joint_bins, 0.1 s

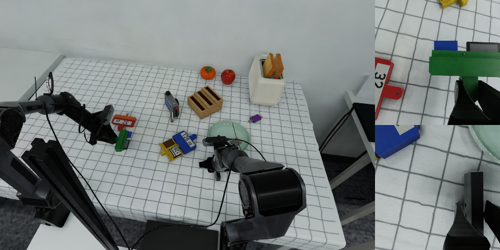R joints 18 83 -27 -6 19 12, 243 -226 21, 32 6 -94, 23 -97 1, 32. L joints 5 95 -50 -42 60 109, 269 192 71, -1 -56 -83, -99 -14 11, 20. Camera -158 -172 766, 61 9 -78, 16 -99 1

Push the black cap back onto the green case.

128 128 127 127 128 130 81 128 128 128 128 128 128 0
